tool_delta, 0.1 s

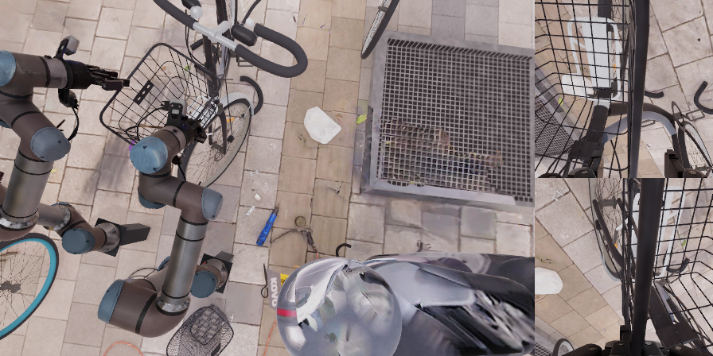R -238 833 299, 13 81 57, -80 -25 54, 5. L -479 791 429, 45 82 36, -81 21 55, 55. Camera 1812, 0 99 13, 100 0 0

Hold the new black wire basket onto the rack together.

R500500500500500500495 L500500500500500500498
